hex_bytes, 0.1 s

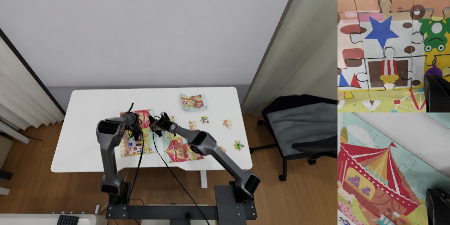R -133 1127 536, -36 88 31, 47 46 -75, 0. L -218 1114 482, 0 100 1, -11 -1 99, 0. Camera 1144, -2 87 50, 100 2 0

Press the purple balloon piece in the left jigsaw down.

800800800800800800FFF8007FF805800800800FFF
